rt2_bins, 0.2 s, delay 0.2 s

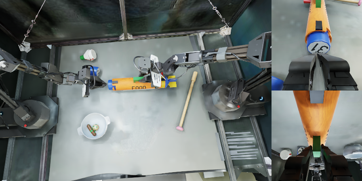R 127 -57 90, 2 68 -73, -100 3 1, 16. L 137 131 33, -4 -89 -46, -100 3 3, 0. Camera -181 -17 835, 32 -1 -95, -9 -100 -1

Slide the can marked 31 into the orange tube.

0 130 128 128 128 127 127 255 128 114 126 128 128 128 255
